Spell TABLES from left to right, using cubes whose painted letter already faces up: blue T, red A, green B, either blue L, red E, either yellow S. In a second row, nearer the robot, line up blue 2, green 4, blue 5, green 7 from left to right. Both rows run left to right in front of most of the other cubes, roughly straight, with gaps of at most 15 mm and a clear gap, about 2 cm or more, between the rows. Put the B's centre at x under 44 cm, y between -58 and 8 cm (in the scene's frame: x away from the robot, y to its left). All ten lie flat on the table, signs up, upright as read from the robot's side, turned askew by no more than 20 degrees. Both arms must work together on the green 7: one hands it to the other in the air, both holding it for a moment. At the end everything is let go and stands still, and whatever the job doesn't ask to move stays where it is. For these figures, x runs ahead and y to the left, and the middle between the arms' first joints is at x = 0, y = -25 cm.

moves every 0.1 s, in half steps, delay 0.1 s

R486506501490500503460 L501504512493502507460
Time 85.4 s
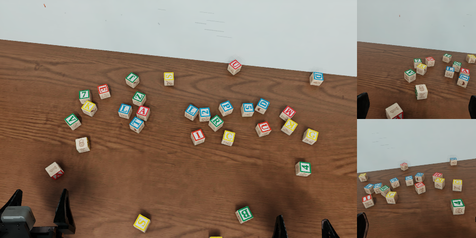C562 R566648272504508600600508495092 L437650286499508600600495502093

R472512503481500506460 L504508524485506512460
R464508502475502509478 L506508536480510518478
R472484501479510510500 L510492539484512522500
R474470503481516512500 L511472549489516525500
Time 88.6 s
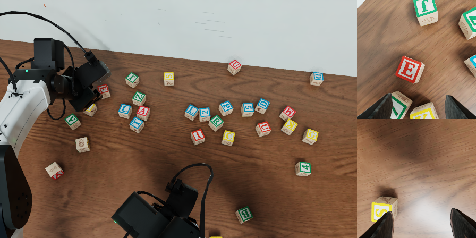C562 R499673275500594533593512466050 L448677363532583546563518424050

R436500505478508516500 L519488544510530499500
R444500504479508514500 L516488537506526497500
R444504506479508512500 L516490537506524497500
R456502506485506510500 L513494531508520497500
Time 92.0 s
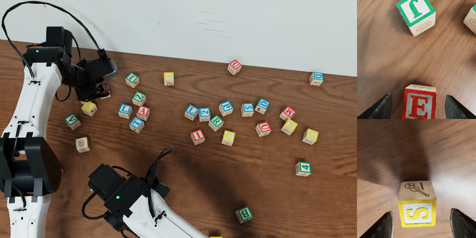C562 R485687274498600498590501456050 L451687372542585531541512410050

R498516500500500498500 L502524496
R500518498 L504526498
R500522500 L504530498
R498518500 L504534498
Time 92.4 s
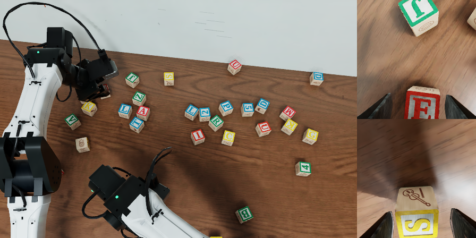C562 R485690274499600498590499456050 L451688372542585532541513410050

R500514500 L504528498
R502510498 L504518498
R502508498 L504512500
R504508496 L504510498
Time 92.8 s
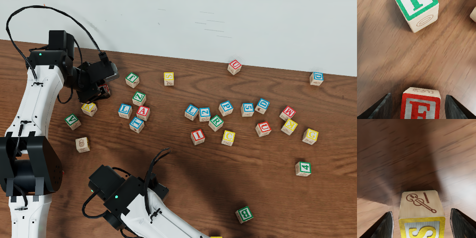C562 R484691275499600498590500456050 L451691372542585531541512410050

R504508496 L504510498
R504506496 L504512498
R505506493 L504512496
R505506493 L504508496
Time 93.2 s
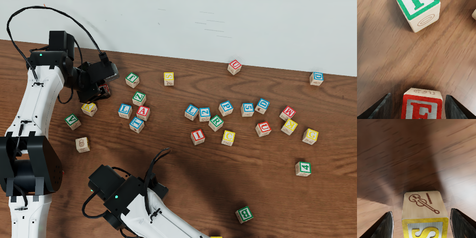C562 R484691275498600498590501456050 L451691373542585531541512410050

R505506493 L504504498
R506504495 L504502498
R504502498
hold
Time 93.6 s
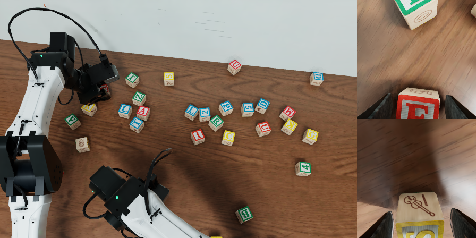C562 R485692275499600498590500455050 L451692372542586530541511410050

L498496502
L498496502
L500496502
L500496502
L498496502
L498496502
R500498502500500500470 L500496502502500500469
R500498502500500500470 L500496502502500500469
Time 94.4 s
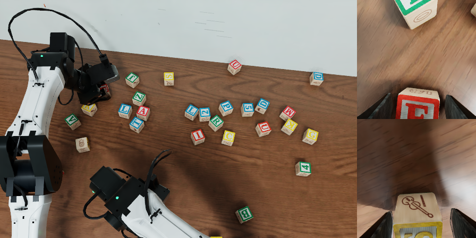C562 R485692274500600498590499455042 L451693372542585530541511410042

R498500502500500500486 L500496500500500500485
R498498500500500500491 L500498498498500500490
R498498500500500500491 L500498498500500500490
R498498502500500500491 L498496504502500500490
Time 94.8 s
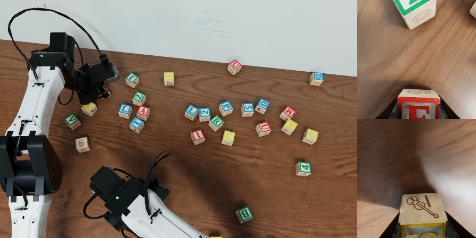C562 R485692274500600498590499455029 L451692372543586530541511410029

hold
hold
R496476504502500504490 L500474504504500502490
R494454505505500508490 L501450508510500501490
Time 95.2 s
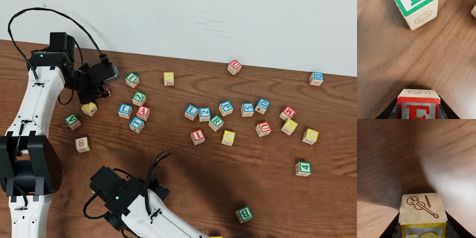C562 R485692274500600498590499455029 L451692372543585530541511410029

R492430505509500511490 L501422510514500501490
R487406509514500519490 L499396510516500502490
R485390512518500522490 L499382508520500502490
R487390509518500522490 L499378512522500502490
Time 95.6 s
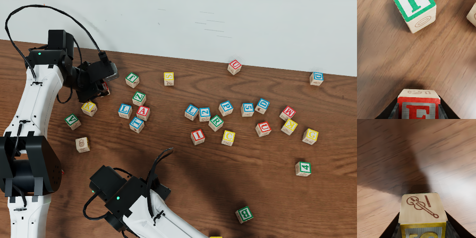C562 R485687274498600499590502455029 L451688372542585531541512410029

R517412508512508515490 L523396492516492500490
R547430507507518509490 L547424471506484499490
R551448507503518508490 L550450463498484498490
R563462506501522506490 L562464457496480496490
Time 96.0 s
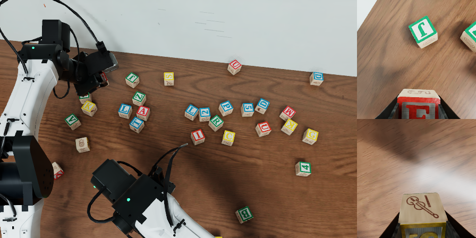C562 R487676276492600505587509452029 L454677371541583538544519412029

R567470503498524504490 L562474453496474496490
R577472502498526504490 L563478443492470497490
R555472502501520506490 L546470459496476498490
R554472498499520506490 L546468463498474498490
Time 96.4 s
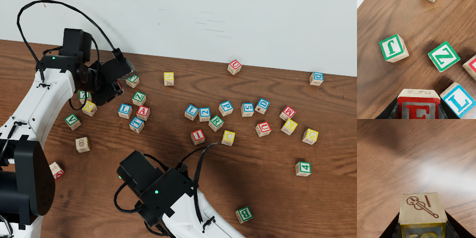C562 R498674277493600505581508442029 L465676363539584538552514416029

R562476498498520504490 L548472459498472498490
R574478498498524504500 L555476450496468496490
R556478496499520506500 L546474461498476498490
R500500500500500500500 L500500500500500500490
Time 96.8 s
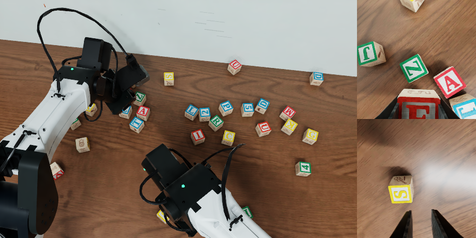C562 R508672279494600505574508433018 L475676357535585540561512421029

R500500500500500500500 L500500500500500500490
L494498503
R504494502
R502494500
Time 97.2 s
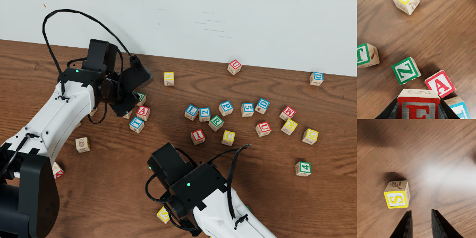C562 R509673279495600504573507432018 L476675356535585540562511422029

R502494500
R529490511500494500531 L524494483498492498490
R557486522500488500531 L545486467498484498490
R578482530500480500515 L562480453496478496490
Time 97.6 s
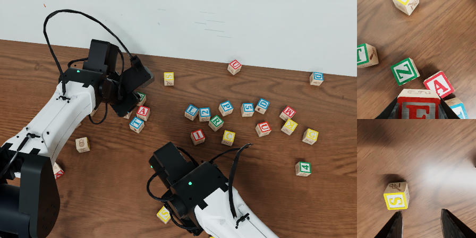C562 R511673280495600504573506432041 L477676355534585539563510423029

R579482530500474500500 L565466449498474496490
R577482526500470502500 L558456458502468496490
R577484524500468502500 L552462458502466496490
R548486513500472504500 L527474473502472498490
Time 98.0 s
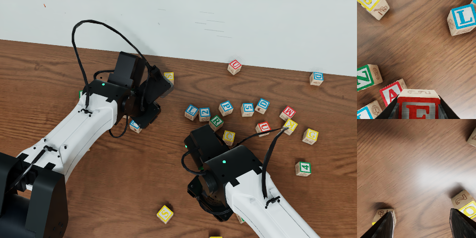C562 R526672286498600502577503436049 L490675347532586539570506429029

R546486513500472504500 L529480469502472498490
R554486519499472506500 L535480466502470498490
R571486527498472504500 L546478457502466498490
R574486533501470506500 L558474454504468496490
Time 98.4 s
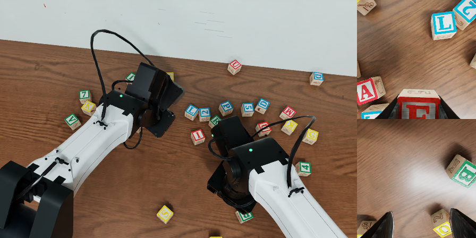C562 R537672289499600500582501443049 L497676341528587541578504437029

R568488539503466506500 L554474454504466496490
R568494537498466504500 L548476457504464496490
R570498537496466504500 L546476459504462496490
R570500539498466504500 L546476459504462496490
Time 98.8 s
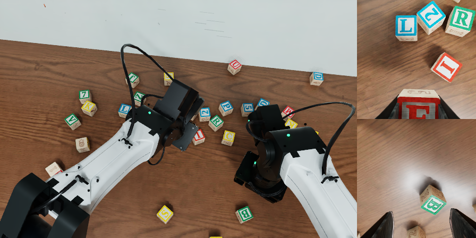C562 R551671294499600499588500452049 L510675332525587543584502446029

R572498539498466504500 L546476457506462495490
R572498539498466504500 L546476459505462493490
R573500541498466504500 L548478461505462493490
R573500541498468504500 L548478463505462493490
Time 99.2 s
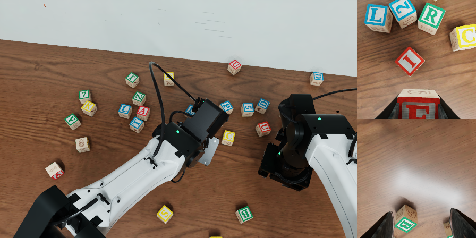C562 R564671299499600497593499462049 L520676323520587545591500459029

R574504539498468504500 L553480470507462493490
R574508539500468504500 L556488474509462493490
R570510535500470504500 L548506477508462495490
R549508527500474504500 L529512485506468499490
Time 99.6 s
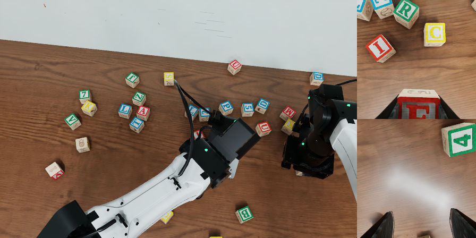C562 R577672305499600495596500472049 L531673315517586548596497472029

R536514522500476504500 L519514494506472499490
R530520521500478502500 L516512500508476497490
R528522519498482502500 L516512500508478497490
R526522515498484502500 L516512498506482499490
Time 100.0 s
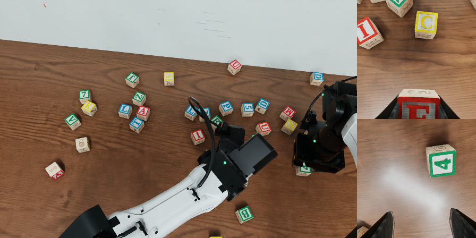C562 R584674308499600494598500481049 L535677311513586550598496482029

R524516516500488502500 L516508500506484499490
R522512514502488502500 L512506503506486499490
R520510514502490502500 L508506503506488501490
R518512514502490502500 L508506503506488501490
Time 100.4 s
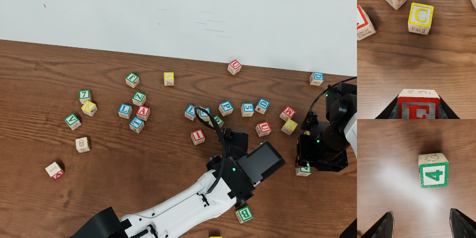C562 R587677309499600492599500486049 L538679310511586550599494488029

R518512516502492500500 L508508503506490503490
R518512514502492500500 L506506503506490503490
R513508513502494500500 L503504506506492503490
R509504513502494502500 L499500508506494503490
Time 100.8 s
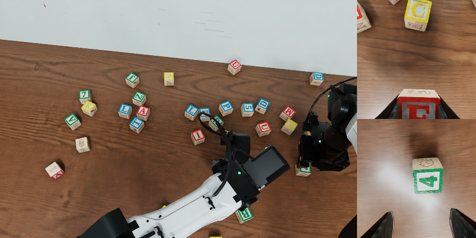C562 R589678309499600491599500488049 L540680309510585551599493491029

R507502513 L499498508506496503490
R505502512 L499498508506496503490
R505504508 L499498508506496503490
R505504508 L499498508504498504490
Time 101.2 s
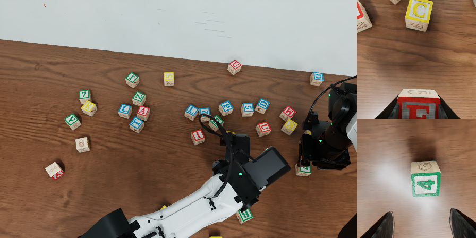C562 R590678310499600492599500490049 L540680309509585552600494493029

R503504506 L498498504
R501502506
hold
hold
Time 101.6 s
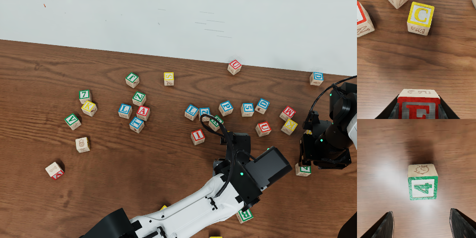C562 R590679310499600492600500491049 L539680310508584554600495493029

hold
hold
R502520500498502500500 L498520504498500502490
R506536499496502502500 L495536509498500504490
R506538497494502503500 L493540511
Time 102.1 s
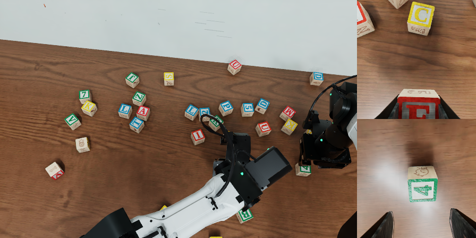C562 R591680311499600492600500491049 L539681310507584553600496493029

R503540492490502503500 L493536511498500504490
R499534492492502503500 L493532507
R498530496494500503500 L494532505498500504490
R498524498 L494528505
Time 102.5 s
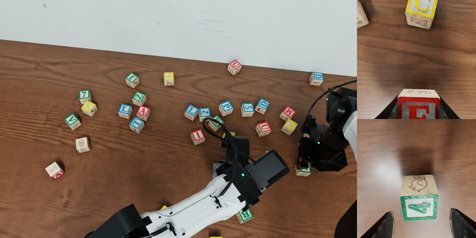C562 R592686311498599488600501490049 L540686310506585552600498493029

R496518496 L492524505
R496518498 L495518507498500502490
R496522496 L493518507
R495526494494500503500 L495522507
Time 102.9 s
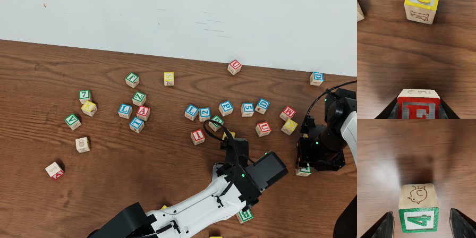C562 R592688312498599489600501490049 L539690310504586551600499493029

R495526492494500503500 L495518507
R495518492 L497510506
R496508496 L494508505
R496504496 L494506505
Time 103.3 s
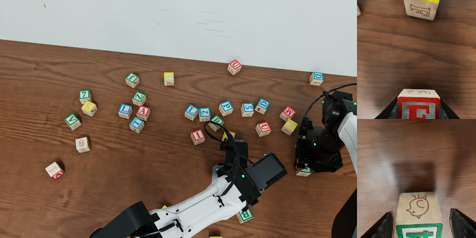C562 R592691311498599487600501490049 L539691310504586551600500493029

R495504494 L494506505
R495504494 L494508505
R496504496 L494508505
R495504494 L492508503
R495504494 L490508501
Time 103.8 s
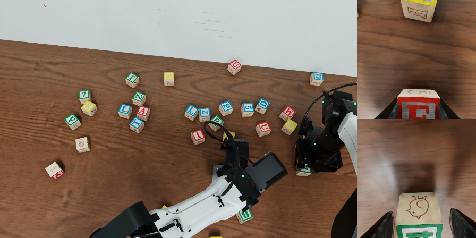C562 R592691311498599487600501490049 L540691310505585552600499493029

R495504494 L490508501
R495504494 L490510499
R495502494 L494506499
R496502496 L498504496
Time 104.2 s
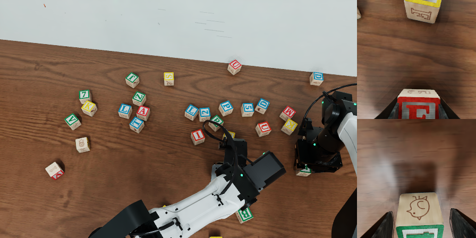C562 R592691311498599487599501490049 L539692311504586552600499493029

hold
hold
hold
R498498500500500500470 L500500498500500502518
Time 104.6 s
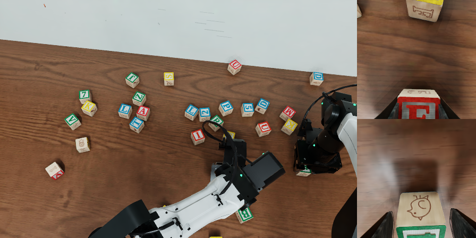C562 R592691311497599487599501490049 L539692311504586551600500493029

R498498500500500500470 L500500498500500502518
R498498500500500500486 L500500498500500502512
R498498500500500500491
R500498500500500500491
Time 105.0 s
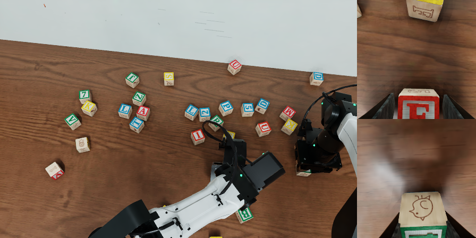C562 R592691311497599487599502490029 L539692311504586551600500493046

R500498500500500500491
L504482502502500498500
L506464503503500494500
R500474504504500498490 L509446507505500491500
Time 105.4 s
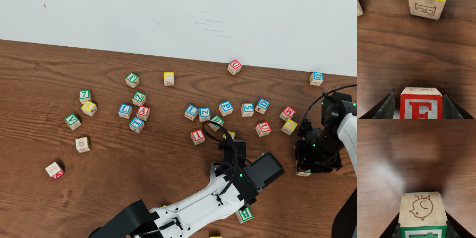C562 R592691311497599487599502490029 L538693310503586551600501493046

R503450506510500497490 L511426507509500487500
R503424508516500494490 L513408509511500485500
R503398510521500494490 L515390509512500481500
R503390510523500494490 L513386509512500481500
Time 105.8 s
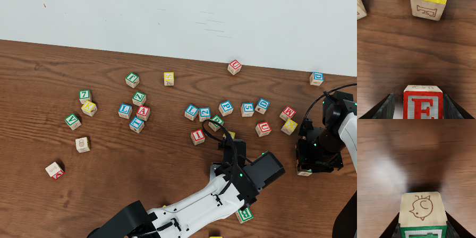C562 R592688311498599488599501490029 L538690310503586551600500493046

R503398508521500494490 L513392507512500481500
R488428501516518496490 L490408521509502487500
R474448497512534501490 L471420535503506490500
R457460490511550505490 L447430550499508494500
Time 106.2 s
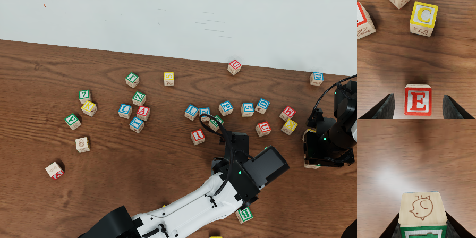C562 R591676311500600496599500487029 L538681311507584554600496493046

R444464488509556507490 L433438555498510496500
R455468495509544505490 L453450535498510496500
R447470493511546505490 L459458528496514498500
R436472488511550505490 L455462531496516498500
